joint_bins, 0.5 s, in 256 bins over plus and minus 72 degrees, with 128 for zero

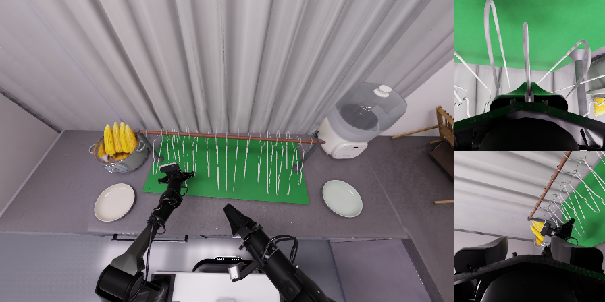R joints 63 69 -90 -34 44 -72, 234 -23 422, 77 61 -18, 1 -30 -95, 59. L joints -17 100 -75 55 30 -70, 491 242 146, 82 18 -55, -23 97 -1, 2. Camera 150 -9 865, 53 0 -85, 0 -100 0

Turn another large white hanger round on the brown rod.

128 128 128 128 128 128 179 128 129 128 129 129 127 0
